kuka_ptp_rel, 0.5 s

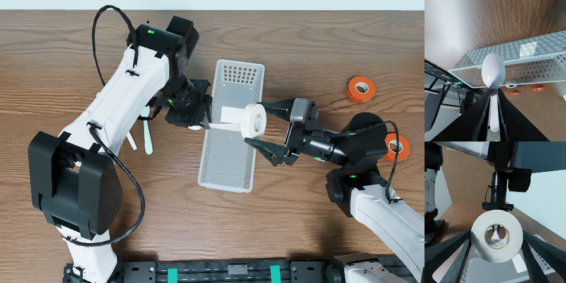R joints 8 76 26 47 -62 -4, 288 -62 238, 34 94 -2, 94 -34 2, 73. L joints -22 116 101 -77 29 -90, 326 36 156, -18 -43 -88, 93 -37 -1, 13. Camera 54 25 792, 34 0 -94, 0 -100 0

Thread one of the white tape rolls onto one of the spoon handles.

R: PTP_REL {A1 0.68, A2 1.12, A3 -0.77, A4 1.73, A5 0.50, A6 -0.11}
R: GRIP(50.0)
L: GRIP(0.0)
